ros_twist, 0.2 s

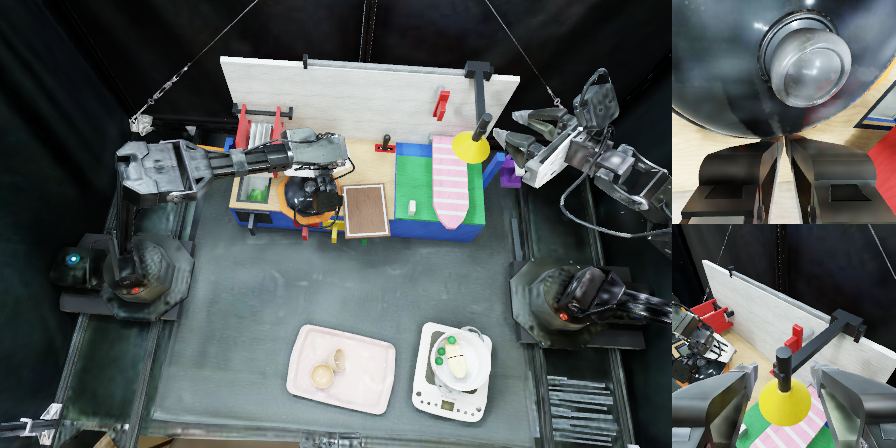R 197 -235 416, 67 67 -31, 70 -71 -2, 40. L 270 127 123, 31 38 -87, -35 90 26, 0. Camera -230 26 990, 38 1 -93, 6 -100 1

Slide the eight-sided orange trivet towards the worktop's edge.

right_twist: {linear: {x: 0.002, y: -0.002, z: -0.001}, angular: {x: 0.02, y: 0.01, z: 0.00}}
right_gripper: {position: 0.040}
left_twist: {linear: {x: 0.000, y: 0.003, z: 0.000}, angular: {x: 0.00, y: 0.00, z: 0.00}}
left_gripper: {position: 0.000}
